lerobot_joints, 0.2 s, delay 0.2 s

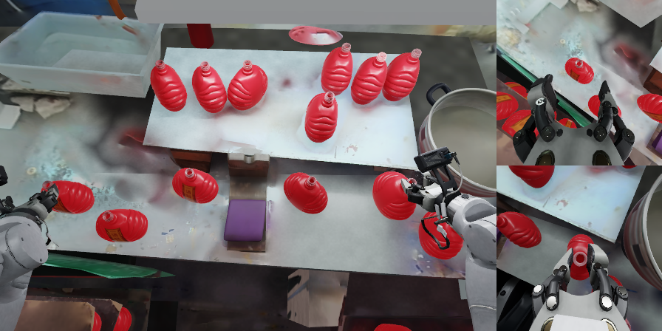R joints -70 -56 97 -96 -49 -20 64, 529 -363 187, 69 25 -68, 33 -94 -1, 24. L joints 87 -35 -97 -109 41 43 -56, 462 527 237, 63 39 -67, 53 -85 0, 79. Camera 245 39 923, 40 0 -92, 1 -100 0
{"right_j1.pos": -69.6, "right_j2.pos": -56.2, "right_j3.pos": 97.1, "right_j4.pos": -96.0, "right_j5.pos": -49.4, "right_j6.pos": -20.4, "right_j7.pos": 64.4, "right_grip.pos": 20, "left_j1.pos": 86.8, "left_j2.pos": -34.8, "left_j3.pos": -96.6, "left_j4.pos": -109.0, "left_j5.pos": 40.9, "left_j6.pos": 42.7, "left_j7.pos": -55.6, "left_grip.pos": 65}

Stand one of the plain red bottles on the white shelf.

{"right_j1.pos": -69.3, "right_j2.pos": -56.1, "right_j3.pos": 97.2, "right_j4.pos": -96.2, "right_j5.pos": -49.2, "right_j6.pos": -20.5, "right_j7.pos": 64.3, "right_grip.pos": 0, "left_j1.pos": 86.8, "left_j2.pos": -34.8, "left_j3.pos": -96.6, "left_j4.pos": -109.0, "left_j5.pos": 40.9, "left_j6.pos": 42.7, "left_j7.pos": -55.6, "left_grip.pos": 67}
